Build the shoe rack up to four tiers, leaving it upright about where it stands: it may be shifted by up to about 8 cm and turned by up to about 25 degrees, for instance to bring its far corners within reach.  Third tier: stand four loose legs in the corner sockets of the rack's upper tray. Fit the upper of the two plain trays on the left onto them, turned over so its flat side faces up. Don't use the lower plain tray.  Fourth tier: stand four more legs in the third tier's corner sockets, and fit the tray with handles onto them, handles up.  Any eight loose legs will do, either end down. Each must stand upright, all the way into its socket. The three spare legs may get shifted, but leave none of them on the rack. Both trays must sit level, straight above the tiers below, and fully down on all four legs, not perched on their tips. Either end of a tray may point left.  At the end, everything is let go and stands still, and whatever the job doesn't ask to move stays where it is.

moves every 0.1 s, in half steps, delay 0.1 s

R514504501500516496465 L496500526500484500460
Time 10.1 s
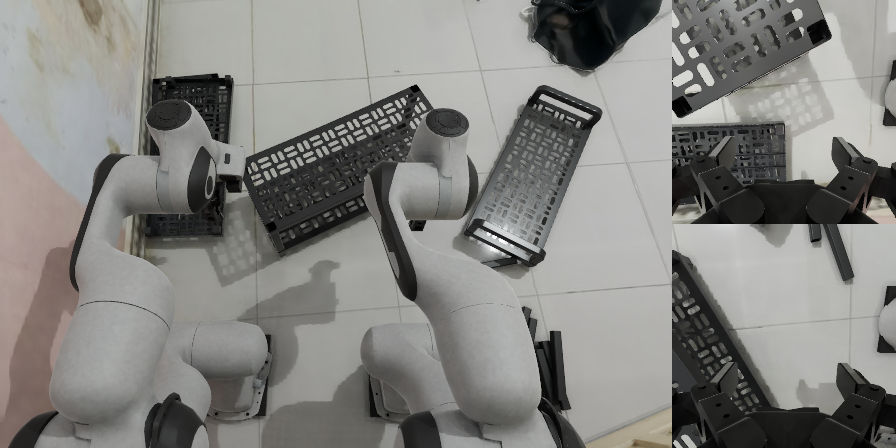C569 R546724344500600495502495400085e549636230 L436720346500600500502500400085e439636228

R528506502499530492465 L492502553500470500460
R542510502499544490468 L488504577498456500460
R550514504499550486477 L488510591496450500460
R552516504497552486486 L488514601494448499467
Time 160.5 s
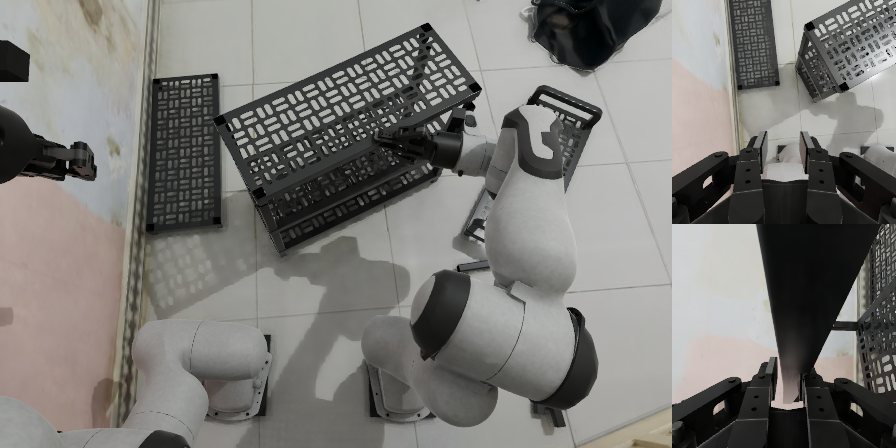C569 R524689370401499516499600502017e553628264 L423611308499596528600500502030e434640221

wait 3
R502506500
R502512498498504500490
R502518498
R504518498500506500490
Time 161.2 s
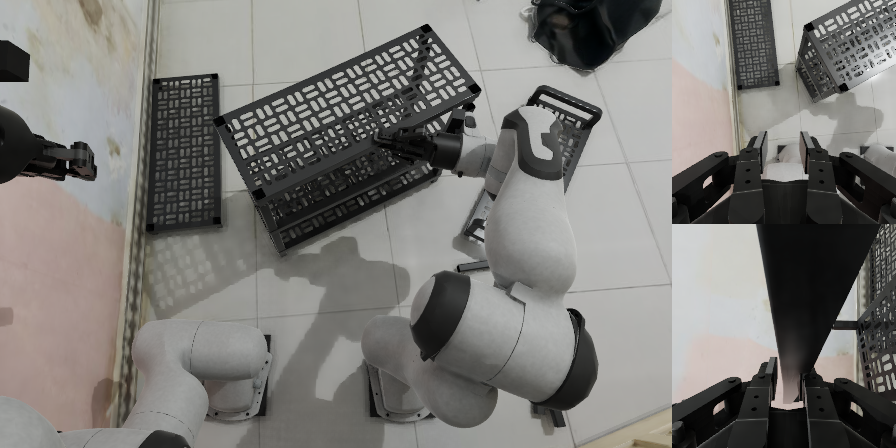C569 R524690370401499516499600501017e553628264 L423611308499596528600500502030e435640221

R502512500
R502506502
R502502504
R502500506
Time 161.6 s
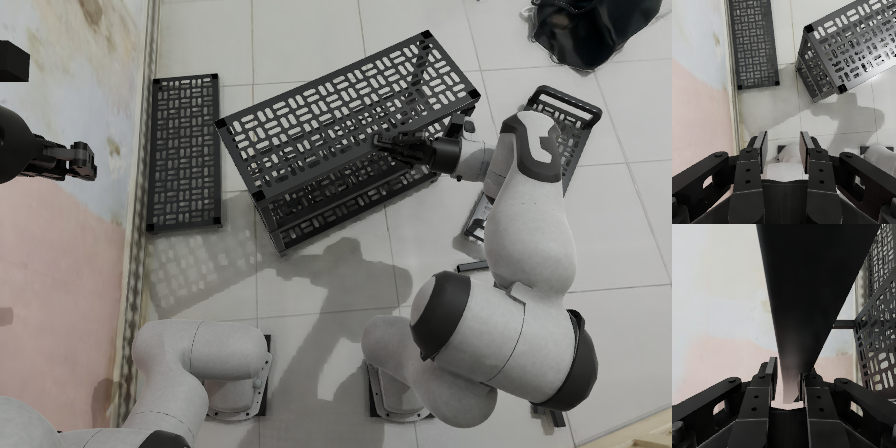C569 R524691369401499517499600500017e553628263 L423611308499596528600500502030e435640221

R502500506
R502500506
R500500504
hold
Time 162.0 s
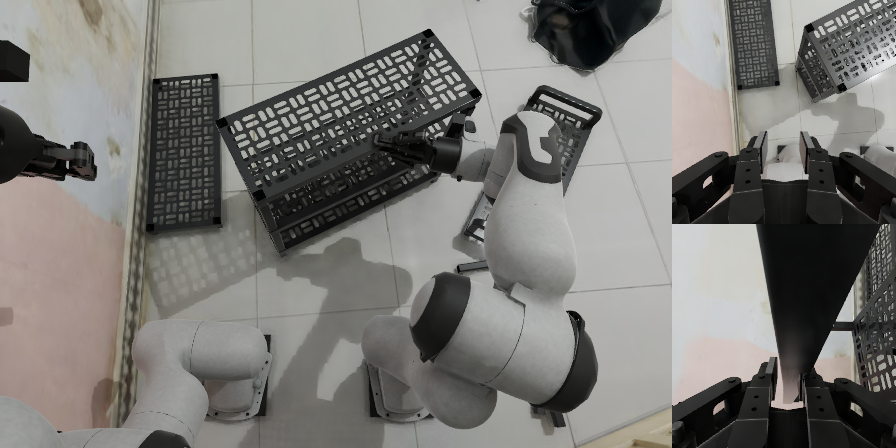C569 R524691369402499518500600501017e553628263 L423611308499596528600500502030e435640221

hold
hold
hold
hold
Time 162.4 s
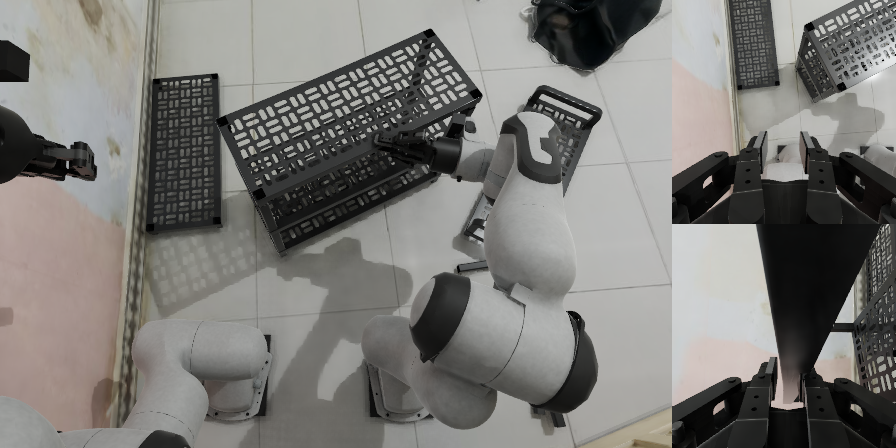C569 R524691370402499518499600502017e553628263 L423611308499596528600500502030e435640221

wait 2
R500502500
R500504500
R500510500
R500514500
R500520500
R500524502
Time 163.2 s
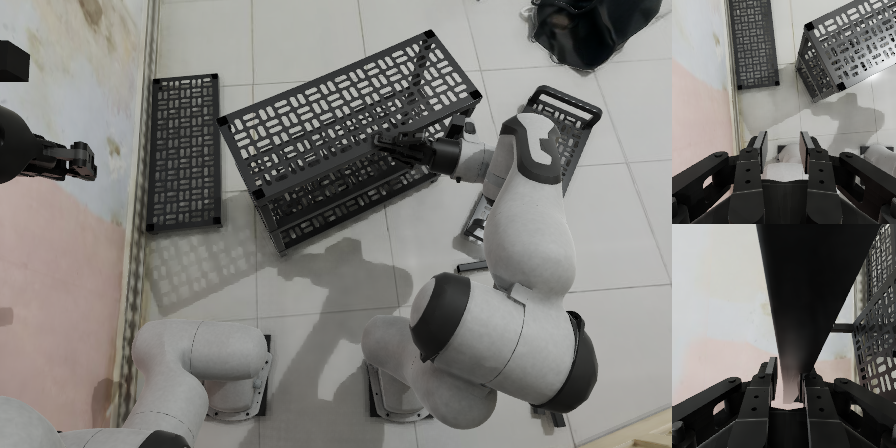C569 R524692369402499519499600502017e553628263 L423611308499596528600500502030e435640221

R500526504
R502528504
R502526506
R502526506
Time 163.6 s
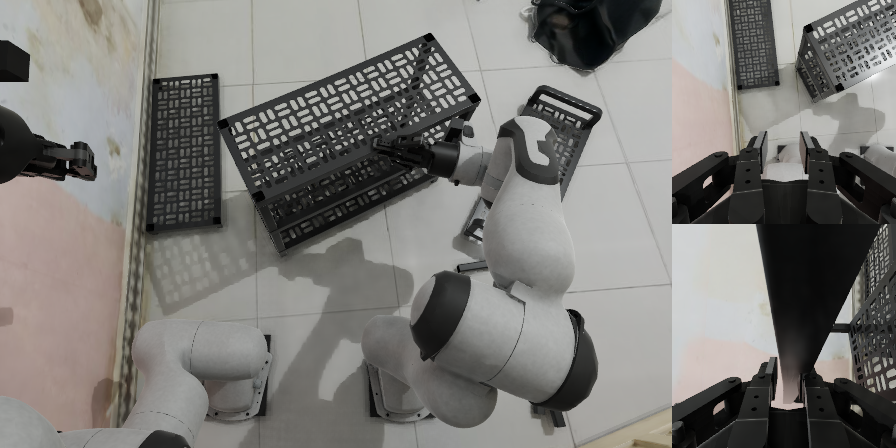C569 R524695369402499519499600502017e553628264 L423611308499596528600500502030e435640221

R502526506
R502522506
R502518506
R502512506
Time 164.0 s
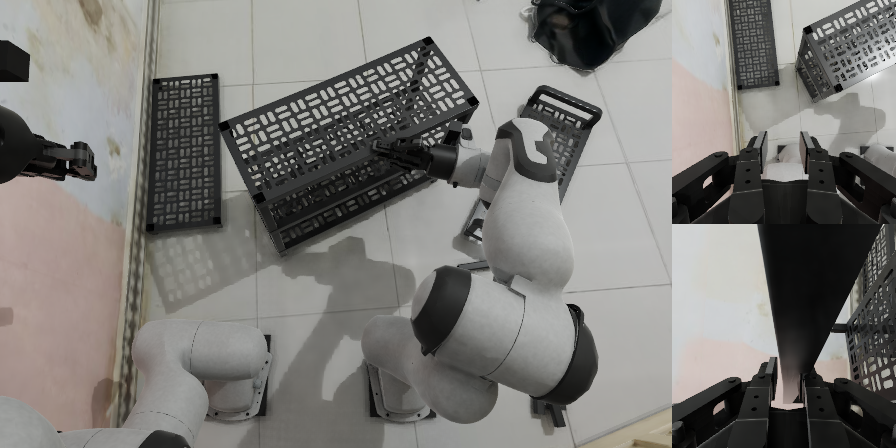C569 R524696369402499519499600502017e554628265 L423611308499596528600500502030e435640221

R502512504
R502512504
R502512504
R502512504
R502512504
R502512504
R502512504
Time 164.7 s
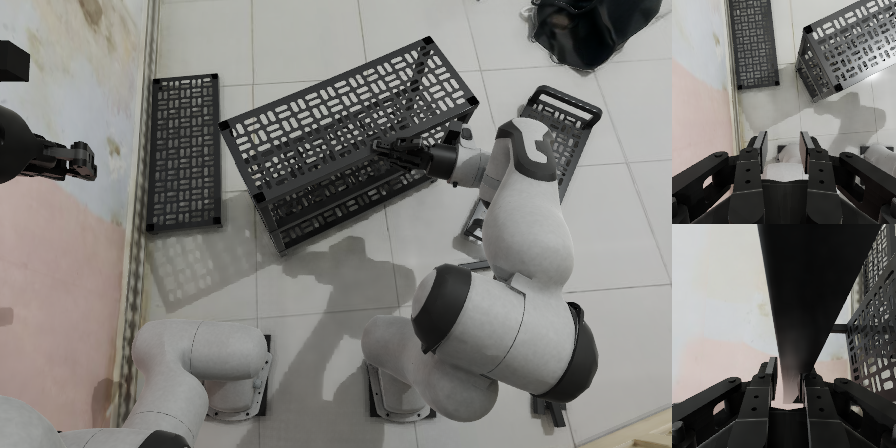C569 R524697370402498519499600502017e554628266 L423611308499596528600500502030e435639221

R502512502
R502512500
R500512498
R500512498
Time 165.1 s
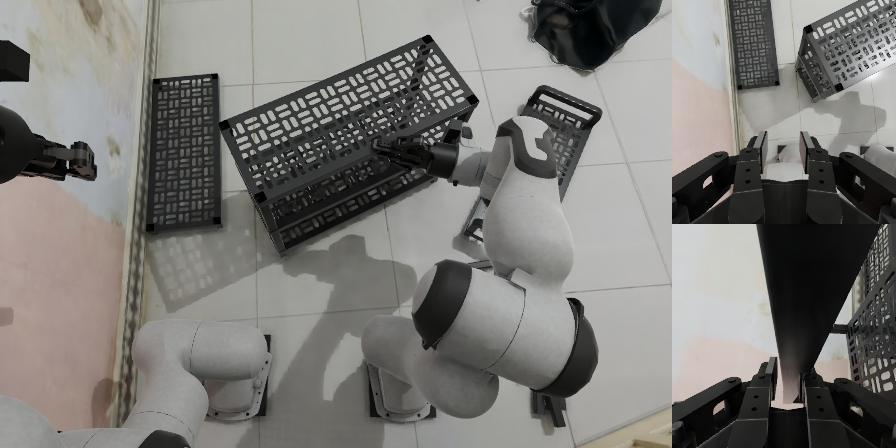C569 R524697370402498519498600503017e554628267 L423611308499596528600500502030e435639221

R500512498
R500512498
R500514498
R500514498
R500514498
R500514498
R500514498
R500514498
R500514498
R500514498
R500514498
R500508500
R500500500500500500490
R500500500500500500540
R500500500500500500540
R500500500500500500540
R500498500498500500534
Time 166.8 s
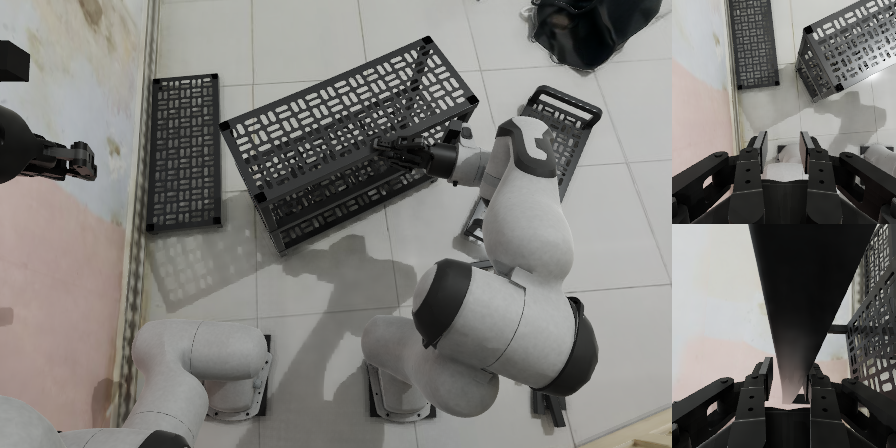C569 R524697370402498519498600503034e554628268 L423611308499596528600500502030e435639221

R500494498500500500526
R500490498500500500518
R500490498500500500510
R500490498
